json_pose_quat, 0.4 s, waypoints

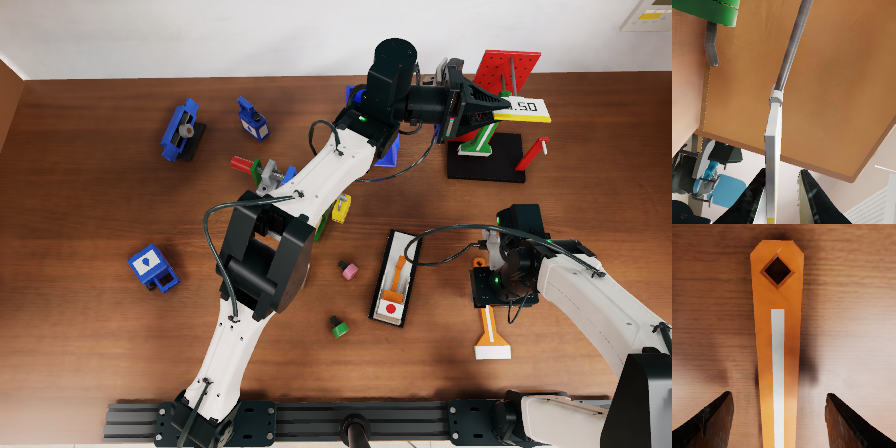R 217 -245 25, 2 -1 -100, 1 -100 1, 51. L 448 -210 278, -9 -100 0, 29 -2 96, 16. Camera 56 36 790, 37 1 -93, -1 -100 -1
{"right": {"position": [0.217, -0.245, 0.025], "rotation": [0.004, 1.000, 0.006, 0.010], "gripper": 0.051}, "left": {"position": [0.448, -0.210, 0.278], "rotation": [0.695, 0.703, 0.072, -0.134], "gripper": 0.016}}

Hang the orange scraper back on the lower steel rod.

{"right": {"position": [0.214, -0.244, 0.012], "rotation": [0.004, 1.000, 0.009, 0.000], "gripper": 0.050}, "left": {"gripper": 0.015}}
